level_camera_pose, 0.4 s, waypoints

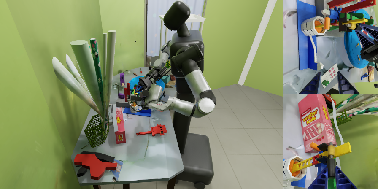R -38 711 1074, -59 28 -76, -54 -83 11, 13. L 17 700 937, -21 63 74, 13 -74 66, 27. Camera 886, 0 57 82, 100 0 0
R491678518441528424446417511013 L504675484479563574513426566027

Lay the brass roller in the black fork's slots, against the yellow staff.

R489678519441528424446417511000 L504675484479563574513426566028
